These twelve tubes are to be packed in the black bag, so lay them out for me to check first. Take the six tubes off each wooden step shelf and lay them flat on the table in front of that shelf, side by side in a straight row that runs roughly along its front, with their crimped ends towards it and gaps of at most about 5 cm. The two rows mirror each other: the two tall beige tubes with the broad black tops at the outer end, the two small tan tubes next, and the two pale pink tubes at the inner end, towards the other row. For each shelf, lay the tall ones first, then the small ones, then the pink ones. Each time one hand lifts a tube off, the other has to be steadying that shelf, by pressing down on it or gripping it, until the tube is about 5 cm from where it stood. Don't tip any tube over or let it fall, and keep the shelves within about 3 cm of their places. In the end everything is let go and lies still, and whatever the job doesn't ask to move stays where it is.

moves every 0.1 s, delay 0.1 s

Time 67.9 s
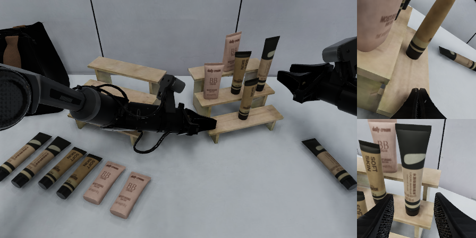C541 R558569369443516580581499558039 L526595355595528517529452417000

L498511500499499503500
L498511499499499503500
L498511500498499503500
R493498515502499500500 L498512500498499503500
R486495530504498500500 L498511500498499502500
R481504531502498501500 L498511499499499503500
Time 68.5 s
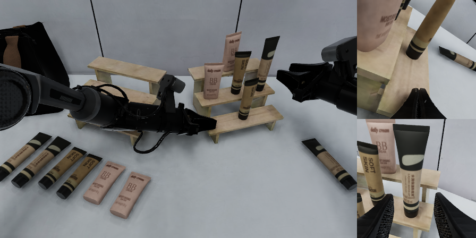C541 R557569372442515580581498559039 L526595355595528517529452417000

R478515525498499501500 L498511500499499503500
R481520516496500501500 L498512500498499503500
R486518512495501500500 L498511499498499503500
R491510509497501500500 L498511500498499502500
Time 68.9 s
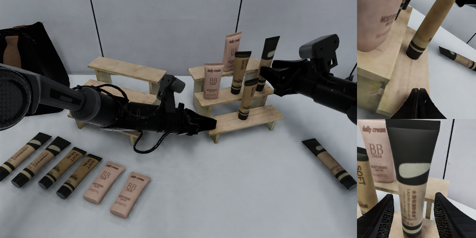C541 R551573379440514579579499561039 L526595355595528517529452417000

R494505507 L498512500498499503500
R497502505 L498511500498499503500
R498501503 L498511500498499502500
R498501502 L498511500499499503500
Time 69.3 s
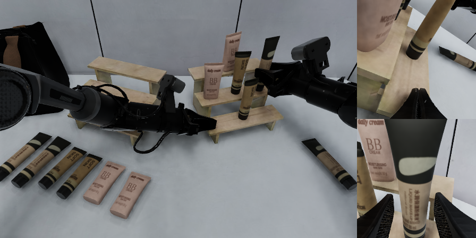C541 R549575381440515578579500561039 L526595355595528517529452417000

R498501502 L498511500499499503500
R499501502 L498511500498499503500
R499500502499501499461 L498511500498499503500
R500500501500501499461 L498511500498499502500
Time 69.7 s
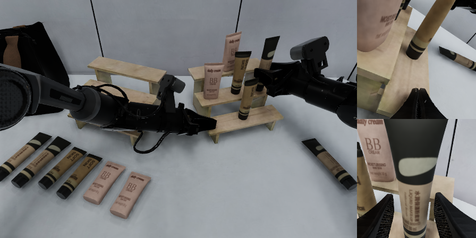C541 R549575381440516579580500560034 L526595355595528517529452417000

R500500500500500500471 L498511500499499503500
R500500500500500500472 L498511499499499503500
R500500500500500500472 L498511500498499502500
R503490494498502497490 L498511500498499503500
R506480488496504495490 L498511500498499503500
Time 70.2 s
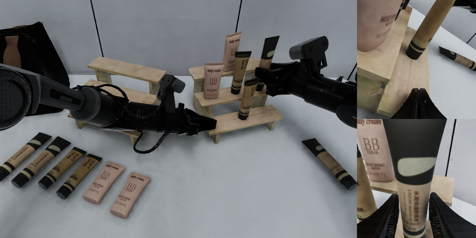C541 R549575381441517579580500560029 L526595355595528517529452417000

R510488480491509489490 L498511500498499502500
R511499474488512484490 L498511500499499503500
R513513470484513480490 L498511500499499503500
R515519469482513478490 L498512499498499503500
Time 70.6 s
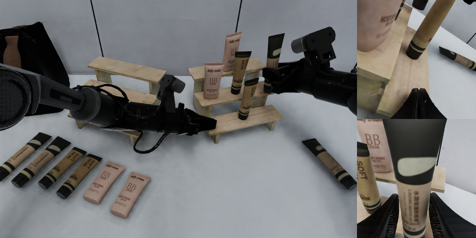C541 R552574375453533582586496551029 L526595355595528517529452417000

R517519469481512478490 L498512500498499503500
R517518468480511479490 L498511500498499503500
R516516469479510481490 L498511500498499502500
R516515470478509482490 L498511500499499503500
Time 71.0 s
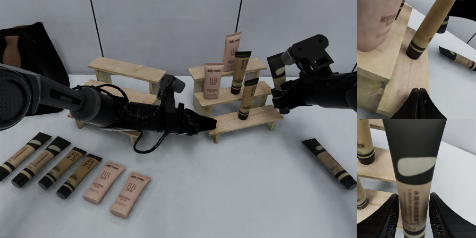C541 R558581365475560576590485542029 L526595355595528517529452417000

R516514471476508485490 L498511500499499503500
R515512472475507488490 L498512500498499503500
R513512472473505491490 L498511499498499503500
R512513472472505494490 L498511500498499502500
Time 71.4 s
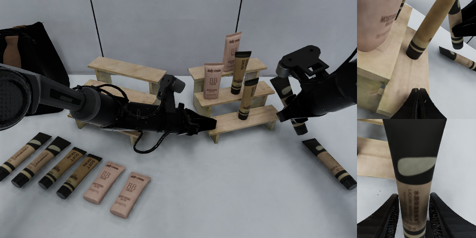C541 R564588354494583556591481538029 L526595355595528517529452417000

R512515472471505496490 L498512500498499503500
R512519471469505498490 L498511500498499503500
R513521470468505501490 L498511500498499502500
R514521470468505503490 L498511500499499503500
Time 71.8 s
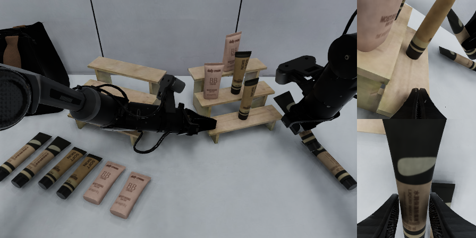C541 R567593345500596526592490538029 L526595355595528517529452417000

R514522464466505506490 L498511499499499503500
R513524458464505508490 L498511500498499503500
R509528467473504507490 L498511500498499503500
R506531477482503506490 L498511500498499502500
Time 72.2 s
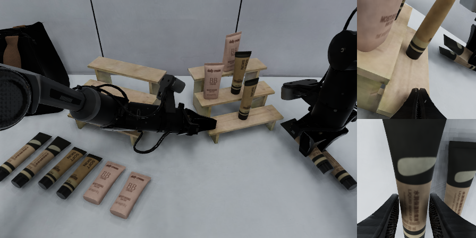C541 R571601331493599485595511531029 L526595355595528517529452417000

R504525490492501503490 L498511500499499503500
R503518497497500502490 L498511499499499503500
R503510500 L498511500498499503500
R503505501 L498512500498499503500
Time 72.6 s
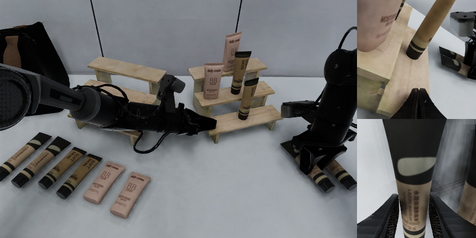C541 R571607328490597478594516529029 L526595355595528517529452417000

R503503500 L498511500498499502500
R503502499 L498511499499499503500
R503502499 L498511500499499503500
R503502499 L498511500498499503500
R503502499 L498511499498499503500
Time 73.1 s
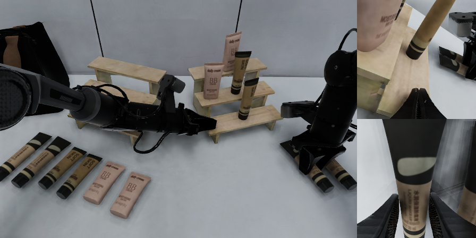C541 R571607329490597479594516529029 L526595355595528517529452417000

R502502499 L498511499498499502500
R501502499 L498511500499499503500
L498511500499499503500
L498511500498499503500
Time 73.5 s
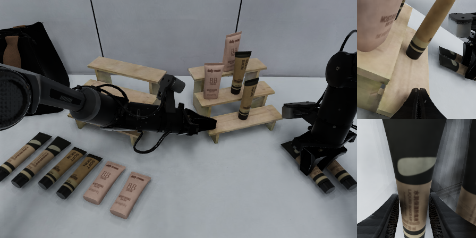C541 R571608329490597479594516529029 L526595355595528517529452417000

L498512499498499503500
R500500500500500499514 L498511500498499502500
R500499499500500499509 L498511500499499503500
R499487499500500499506 L498511500498499503500
R499475499 L498511499498499503500
R495468511514499498500 L498511500498499502500
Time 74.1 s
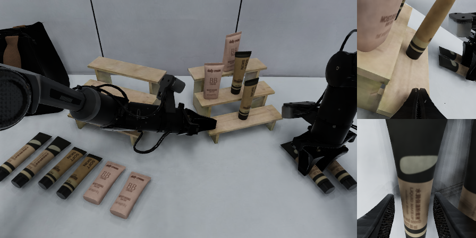C541 R571606328489597478594517529038 L526595355595528517529452417000

R492465524527498497500 L498511500499499503500
R487471526534497497500 L498511499498499503500
R484477524536496498500 L498511500498499503500
R483479520535496499500 L498511500498499503500
